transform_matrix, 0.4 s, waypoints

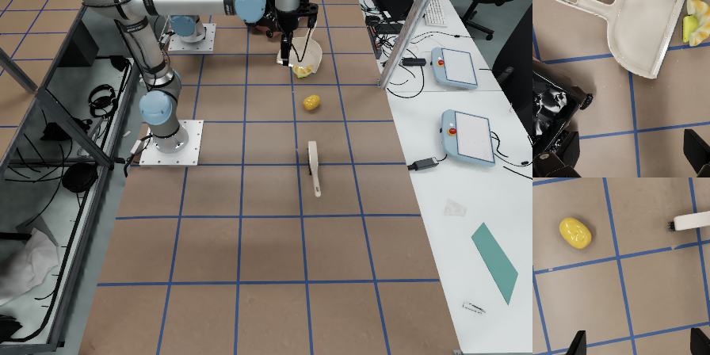R 495 -247 354, 5 -5 -100, -16 -99 4, 87. L 499 271 352, -8 -4 -100, -8 -100 5, 88. Camera 420 -1092 1007, 0 48 -88, 100 0 -1
right matrix: 0.986 -0.156 0.051 0.495 -0.153 -0.987 -0.047 -0.247 0.058 0.039 -0.998 0.354; gripper: 0.087
left matrix: 0.993 -0.082 -0.083 0.499 -0.086 -0.995 -0.041 0.271 -0.079 0.048 -0.996 0.352; gripper: 0.088

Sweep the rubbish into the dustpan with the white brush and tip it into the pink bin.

right matrix: 0.998 0.026 0.053 0.508 0.028 -0.999 -0.036 -0.279 0.052 0.038 -0.998 0.333
left matrix: 0.960 -0.278 -0.013 0.515 -0.278 -0.960 -0.041 0.275 -0.001 0.043 -0.999 0.329
